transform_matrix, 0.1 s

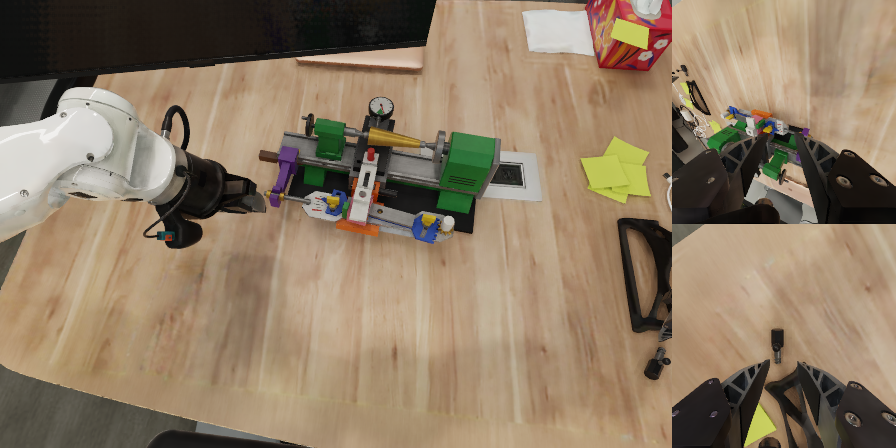R 329 -528 66, -6 5 -100, 55 84 0, 34. L 406 155 214, 26 -43 -86, 10 90 -42, 34. Camera 81 -15 802, 47 6 -88, 13 -99 0
right matrix: -0.835 0.546 -0.061 0.329 0.545 0.837 0.045 -0.528 0.076 0.005 -0.997 0.066; gripper: 0.034
left matrix: -0.959 0.099 0.265 0.406 -0.026 0.903 -0.430 0.155 -0.282 -0.419 -0.863 0.214; gripper: 0.034

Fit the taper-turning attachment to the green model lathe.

right matrix: -0.837 0.543 -0.065 0.327 0.541 0.840 0.045 -0.529 0.079 0.002 -0.997 0.062
left matrix: -0.959 0.097 0.266 0.406 -0.028 0.902 -0.430 0.155 -0.282 -0.420 -0.862 0.213
